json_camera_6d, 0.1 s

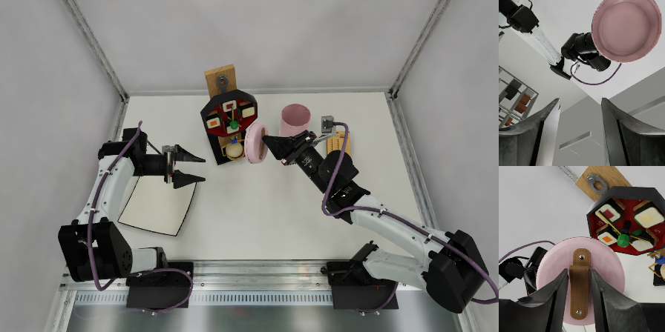R 56 -71 765, -61 -76 24, 43 -6 90, 22. L -129 10 771, 98 1 21, 7 -97 -24, 44. Camera 970, -3 -49 -87
{"right": {"position": [0.056, -0.071, 0.765], "rotation": [0.668, -0.650, -0.362, 0.431, -0.059, 0.900], "gripper": 0.022}, "left": {"position": [-0.129, 0.010, 0.771], "rotation": [-0.195, -0.252, 0.948, 0.065, -0.968, -0.244], "gripper": 0.044}}

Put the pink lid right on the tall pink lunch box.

{"right": {"position": [0.084, -0.086, 0.820], "rotation": [0.429, -0.730, -0.532, 0.710, -0.091, 0.698], "gripper": 0.000}, "left": {"position": [-0.134, 0.019, 0.756], "rotation": [-0.145, -0.234, 0.961, 0.056, -0.972, -0.228], "gripper": 0.044}}
